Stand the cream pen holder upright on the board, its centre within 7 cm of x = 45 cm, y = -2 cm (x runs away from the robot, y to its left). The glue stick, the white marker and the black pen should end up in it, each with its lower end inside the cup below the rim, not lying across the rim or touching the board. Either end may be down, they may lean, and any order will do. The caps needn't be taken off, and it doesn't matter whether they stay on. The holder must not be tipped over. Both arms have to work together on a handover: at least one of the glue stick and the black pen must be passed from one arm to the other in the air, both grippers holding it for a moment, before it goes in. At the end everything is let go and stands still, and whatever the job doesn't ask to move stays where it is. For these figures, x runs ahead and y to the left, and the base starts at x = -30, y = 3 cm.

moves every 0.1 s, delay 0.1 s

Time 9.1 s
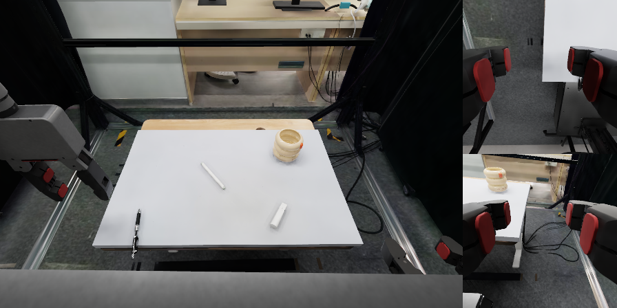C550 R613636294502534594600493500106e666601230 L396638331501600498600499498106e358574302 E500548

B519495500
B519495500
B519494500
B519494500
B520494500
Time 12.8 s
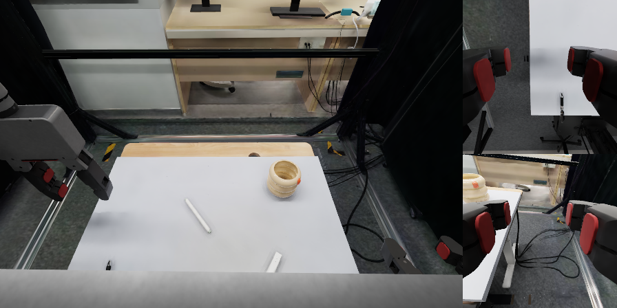C549 R614637296502533594600493501106e667601232 L397639334501600498600499497106e359574305 E500548

R488506516504490498500
R485507520504489499500
R484508523503488499500
R482508524501488498500
R482507526501488498500
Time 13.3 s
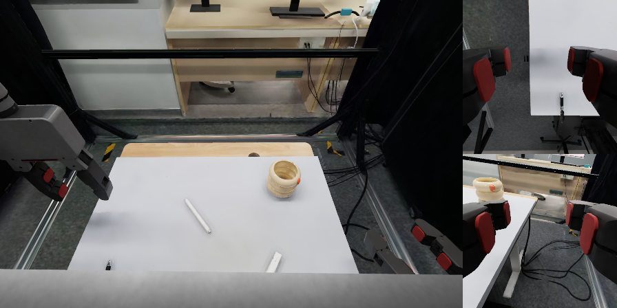C549 R606640306484527595598491519106e673590243 L397639334501600498600499497106e359574305 E500548

R481507527501489498500
R481507527500489498500
R481507527500489498500
R481507527500489497500
R480506527500489497500
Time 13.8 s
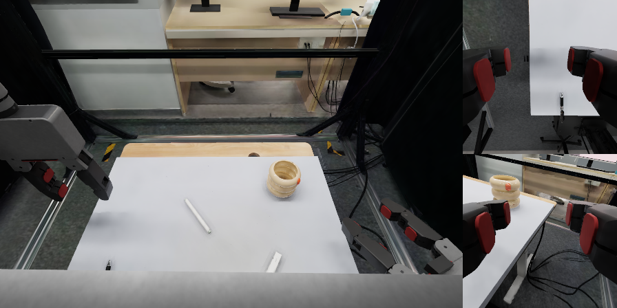C549 R595644319465527590591487539106e678571250 L397639334501600498600499497106e359574305 E500548

R480506527499490497500e503470501
R480506527499490497500e502474499
R479505527498490496500
R480504527498490495500
R480503526498491495500
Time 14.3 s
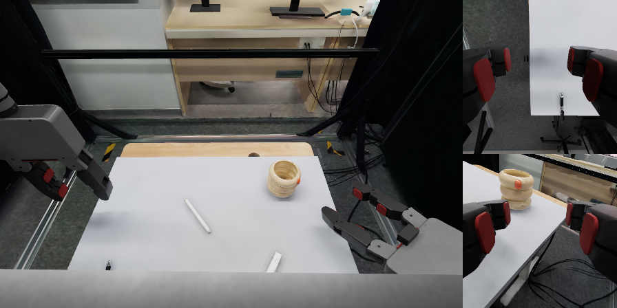C549 R584648333451533581581483556106e679557249 L397639334501600498600499497106e359574305 E500548

R480503525497491495500
R480503523495491494500
R480501522495491493500
R481499519494492491500
R482499516493492490500
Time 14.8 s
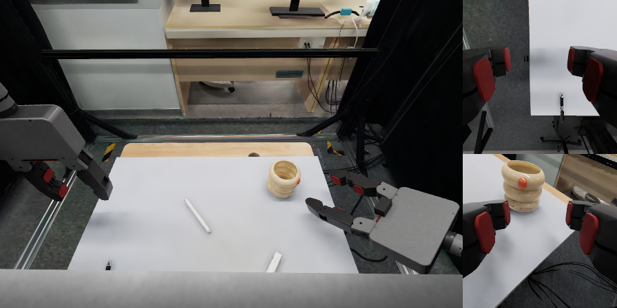C549 R575651344443545569569481570106e679549247 L397639334501600498600499497106e359574305 E500548

R483496511492492490500e494480520
R485494507491491489500e490474527
R486489504491491489500
R486487502491491489500
R486483500492492489500
